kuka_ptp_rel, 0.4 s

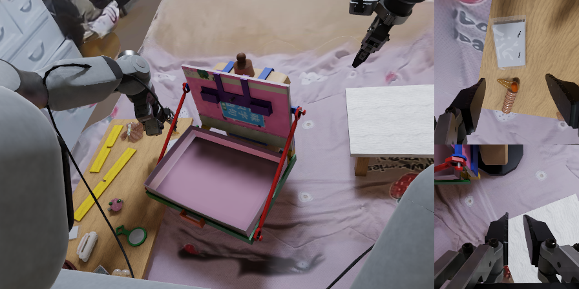R joints -111 -63 46 51 87 -11 -74, 639 -278 378, 16 36 -92, 93 -36 2, 18. L joints 136 68 -64 -60 4 -33 38, 672 280 120, 26 10 -96, -32 95 1, 59. Camera 1 -193 860, 61 29 -74, 19 -96 -22

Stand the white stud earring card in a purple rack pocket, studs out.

R: GRIP(18.9)
L: PTP_REL {A1 1.24, A2 0.58, A3 -0.16, A4 1.39, A5 -0.79, A6 -0.04, A7 0.22}
L: GRIP(59.5)
